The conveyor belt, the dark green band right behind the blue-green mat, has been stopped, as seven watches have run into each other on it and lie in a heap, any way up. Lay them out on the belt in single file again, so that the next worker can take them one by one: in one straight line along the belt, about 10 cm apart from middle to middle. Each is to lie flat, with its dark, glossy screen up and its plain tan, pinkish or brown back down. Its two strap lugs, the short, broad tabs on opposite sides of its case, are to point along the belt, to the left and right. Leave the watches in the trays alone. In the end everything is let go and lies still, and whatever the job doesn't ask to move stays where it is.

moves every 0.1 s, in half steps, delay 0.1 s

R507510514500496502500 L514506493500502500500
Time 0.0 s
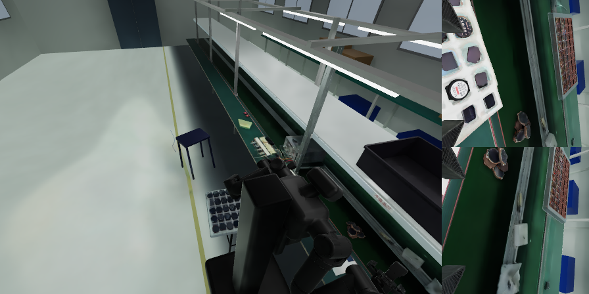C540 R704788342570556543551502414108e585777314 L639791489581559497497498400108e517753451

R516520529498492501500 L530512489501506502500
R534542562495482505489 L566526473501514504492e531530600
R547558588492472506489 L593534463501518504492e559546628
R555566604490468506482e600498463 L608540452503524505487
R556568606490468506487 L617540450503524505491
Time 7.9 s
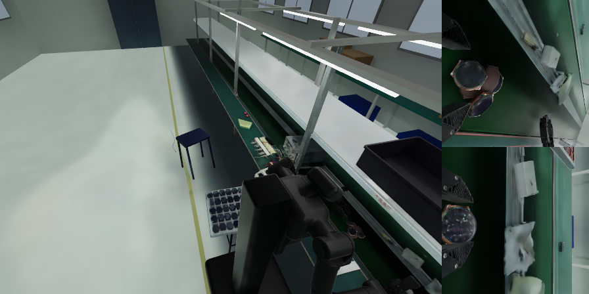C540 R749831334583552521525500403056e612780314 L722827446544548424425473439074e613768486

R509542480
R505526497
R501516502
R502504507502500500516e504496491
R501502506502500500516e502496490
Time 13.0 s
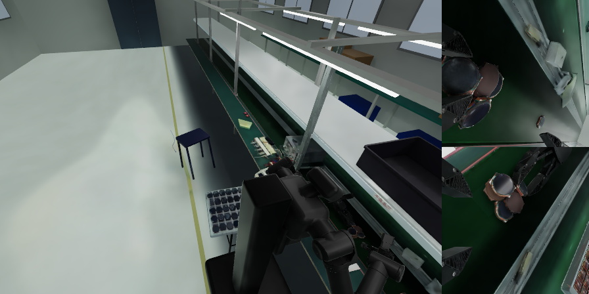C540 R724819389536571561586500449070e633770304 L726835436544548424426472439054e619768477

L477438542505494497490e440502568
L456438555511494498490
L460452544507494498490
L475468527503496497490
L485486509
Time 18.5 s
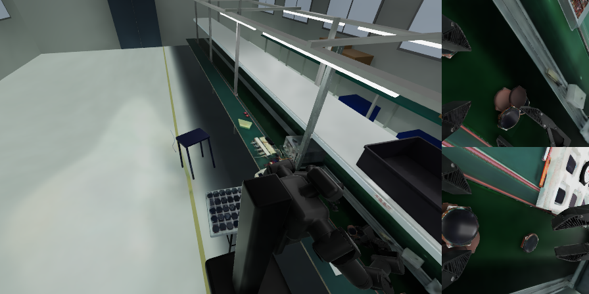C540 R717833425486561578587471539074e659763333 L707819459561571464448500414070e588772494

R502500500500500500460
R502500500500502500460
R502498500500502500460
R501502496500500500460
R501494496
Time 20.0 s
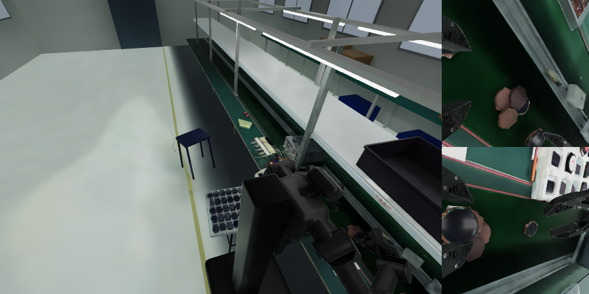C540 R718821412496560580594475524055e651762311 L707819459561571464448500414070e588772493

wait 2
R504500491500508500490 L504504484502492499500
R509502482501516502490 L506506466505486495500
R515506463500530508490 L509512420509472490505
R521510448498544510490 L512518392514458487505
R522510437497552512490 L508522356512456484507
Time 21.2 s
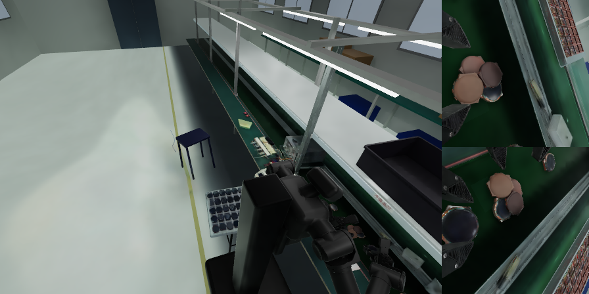C540 R729824389539564566590488459055e636764298 L712825422579559519506523403078e590785447

R522506442501554513490e460540527 L507504471505492497500e541492516
R523506440501554513490e463546542 L505500489
R524506442503554513490 L503498503
R527506441502556511490
R529506439502556511490 Le520494529
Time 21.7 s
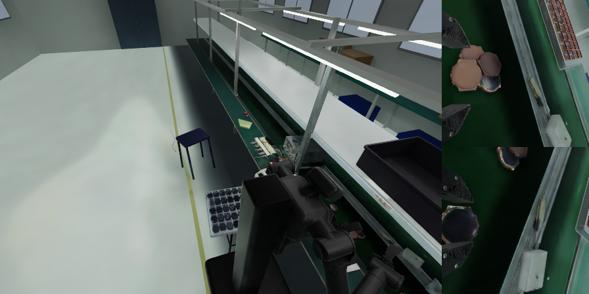C540 R736827371559570540560495420055e628773306 L713825417578557525512526404078e597784449

R527510441503556513490 Le524492537
R531526440502544509490 L505496505
R532540444502534507490
R521548456501520504490
R513542482 Le521492532
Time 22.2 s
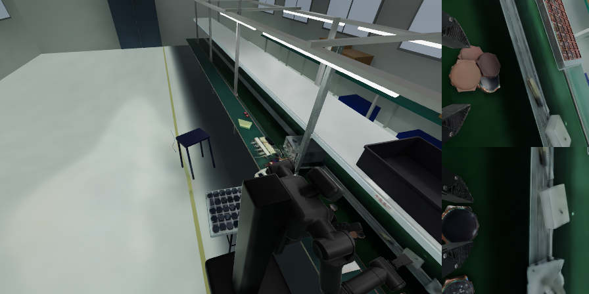C540 R743835355564576516525499403055e627780320 L714825416578557525512526404078e600783453

R503530495 Le526490535
R496520499 L505498505
R500508502500498500516
R500504500500498500516e502496490 L498504500
R500500498498500500514
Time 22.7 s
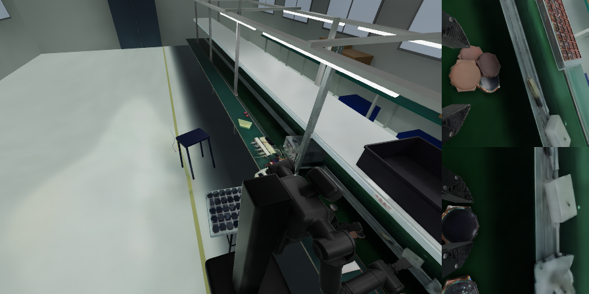C540 R744840354564576516524500403060e627780321 L714825416578557525512526404078e602782456

R500500498498500500506
hold
hold
hold
hold
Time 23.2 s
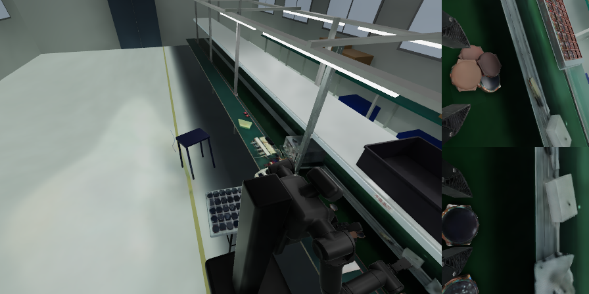C540 R744840354564576515524500403070e627780320 L714825416578557525512526404078e603782457

R498490500
R494480499
R488454499500498500500 Le514494518
R481434502500496500500 Le517492523
R474434531501476496500 L503496503
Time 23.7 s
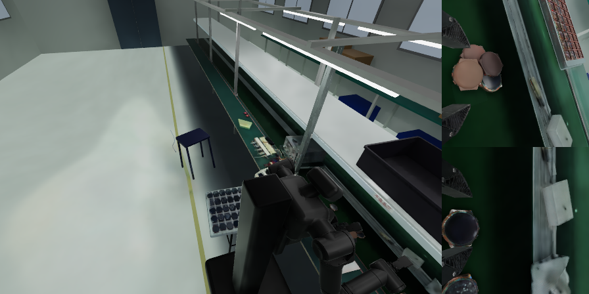C540 R742834355563576517525500403070e626779318 L713826416578557525512526404078e604782458

R464452561503458495500
R455474573501450496500
R456480580501448496500
R458484580500446498500 Le516492518
R460482581499446496500 Le518490521
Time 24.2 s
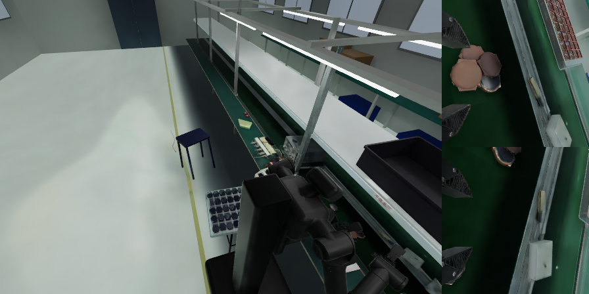C540 R732823372554573543560502420070e628773306 L713826416578557525512526404078e605781459

R468480571499452494500 L503500503
R468484564501458496500
R481490543500472498500
R489494526500482498500
R497496512500492498500
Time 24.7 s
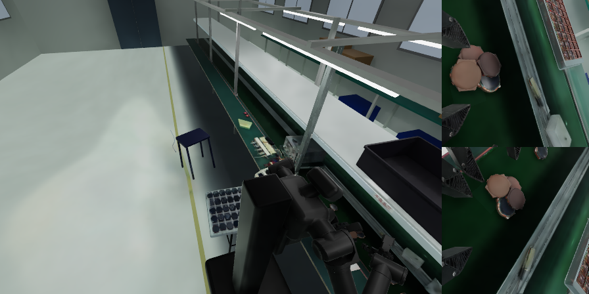C540 R724820388537571560585501447070e635766299 L714825416578557525512526404078e607780461

Le507494512
Le508496510
hold
hold
hold
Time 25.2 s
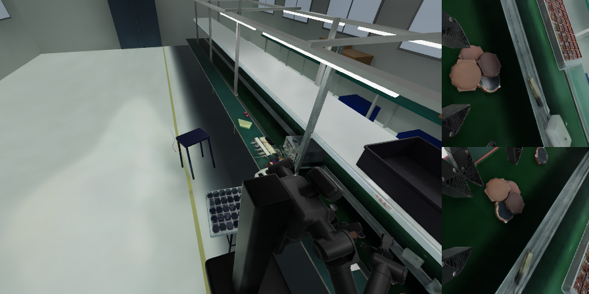C540 R724819389536570561586500449070e636765299 L714825416578557525512526404078e608779462

hold
hold
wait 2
L507512506498500501500
L516524510495500503500
L527540517495500503500
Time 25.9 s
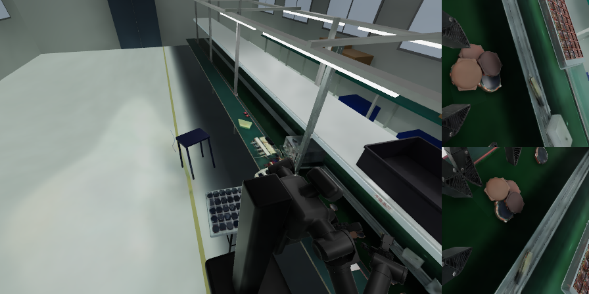C540 R724819389537570561586500448070e636765299 L714827417578558524512525404078e608779462

L536548519495498505500
L529540515
L520524509
L511516505e515492508
L508510502e516490510
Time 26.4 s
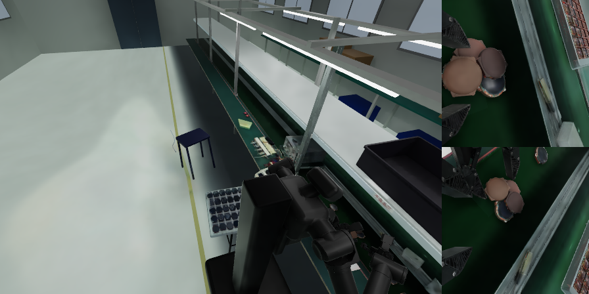C540 R724819389537570561586500448070e636765299 L720836420576560523512522403078e611778461

L506504501500502498460
L500504502500500500460
L498504501502500500460
L495506503501500502460
L495506503501500502460
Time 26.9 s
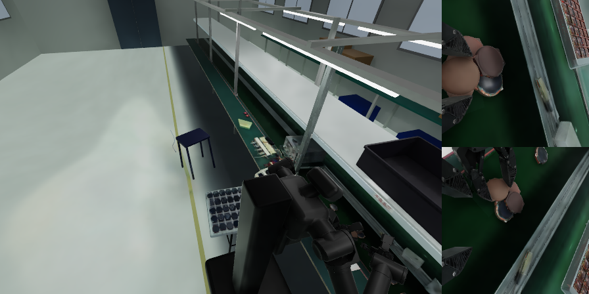C540 R724819389537570561586500448070e636765299 L722836420577560523512522403056e613777462

L495506503500500502460
L496500501
L496494501
L495476497
L494460492498502500490
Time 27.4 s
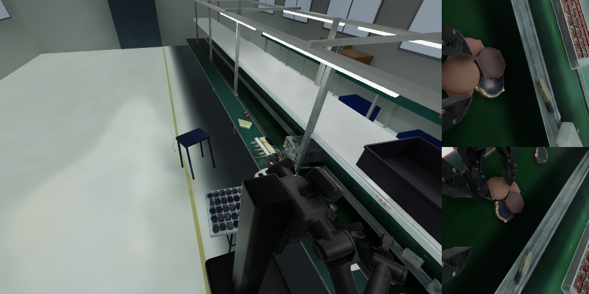C540 R724819389537570561586500448070e636765299 L721836421576561523512523403056e613776464

L476444490490522500490
L454438493485538503490e473478611
L452442505485538501490e471470612
L458448496486536499490
L468466496490526500490
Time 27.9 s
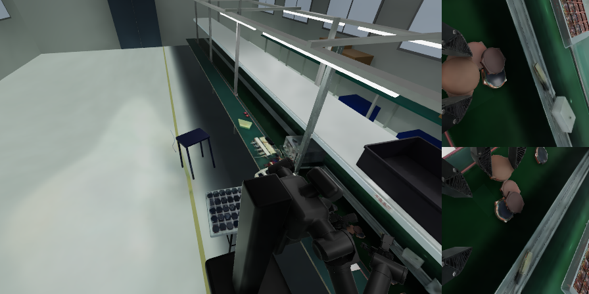C540 R724819389537570561586500448070e636765299 L711826420577564499488513402056e608773481

L482474498494516501490
L496482493496508499490
L505484495
L505488495
L505488495
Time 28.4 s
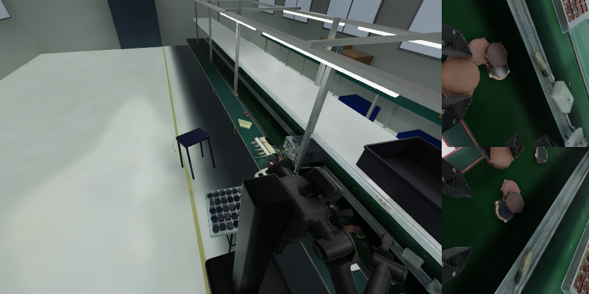C540 R724819389537570561586500448070e636765299 L707823420575565490478510403056e605770489

L505490495
L506490493
L503492495
L501494496
L502496499
hold
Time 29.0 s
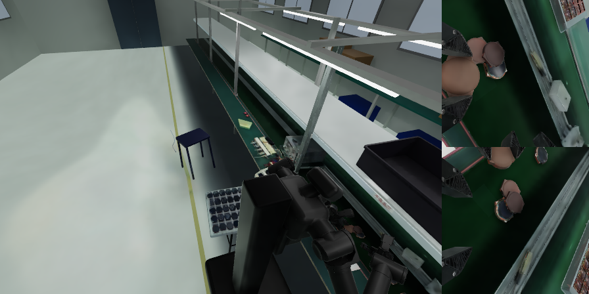C540 R724819389537570561586500448070e636765299 L707822419576564489478509403056e605769489

hold
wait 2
R493494504507498498500 L498496500491500502490
R487488509514496495500 L498492500483500504490
R467480517531488493500 L495486505467500508490
R455470526544484488500 L491478502452500513490
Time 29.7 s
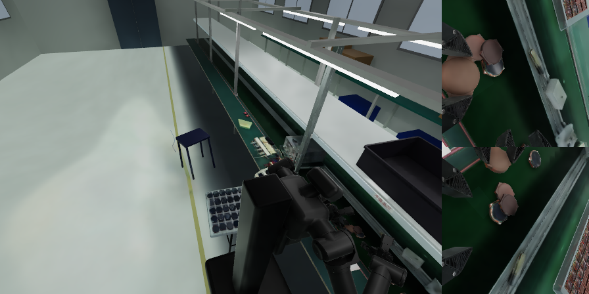C540 R723816391537563568587501451070e632765297 L707820418574564482477499403056e604769491

R448474520548484487500 L494472509445500513490
R443474523550484488500 L492472506445500513490
R445472524550484488500 L493476511445498515490
R446472526550484488500 L493476511445498515490e463502509
R452468527553484486500 L493476511445498515490e467506502
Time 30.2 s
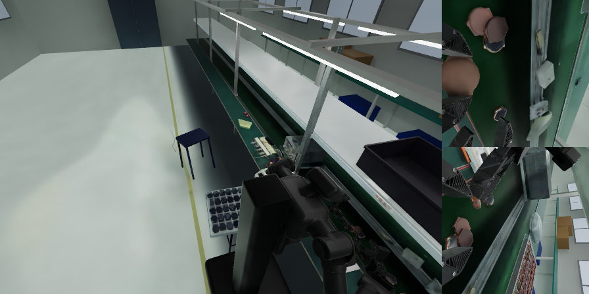C540 R712805398531525592594506467070e619769296 L706813417567557452478453414056e596766499

R451466531553482486500 L492476508443500515490
R457468531548484487505 L493478511445500515490
R464464528546486489505 L493480511445498515490
R476476523533490492500 L492478506445500515490
R486486517520494495500 L491480504444500517490
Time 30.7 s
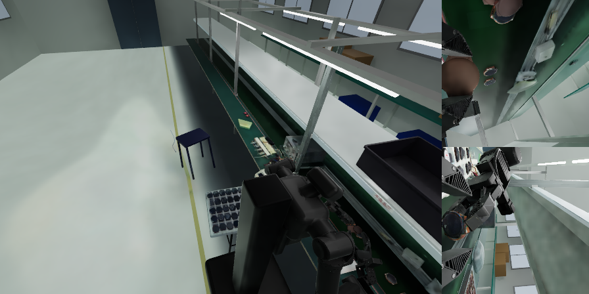C540 R699795405514477596599503486073e616780315 L704803418560529426487412455056e591767499

R494490507511498498500 L494478507444500517490
R499496504 L493478504443500515490
L495480505447500514490e506524468
L493480502451502515490e509524465
L497486503464500512490
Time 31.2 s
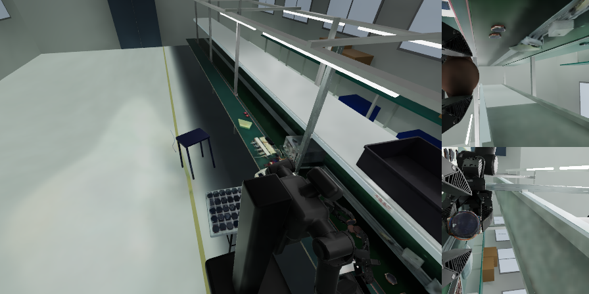C540 R698794407513470595599503488074e617782320 L702795418558496418499400504056e592771494

L499494504478500507490
L498498501489500503490
Re506496493
Re506496493
hold
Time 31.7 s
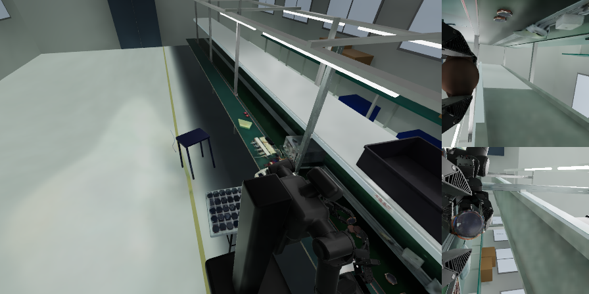C540 R698793407512469594599503488074e617782320 L702794419558487420503402518056e593772491

hold
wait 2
R503500515
R505500532
R505496555500500498500
R506494567
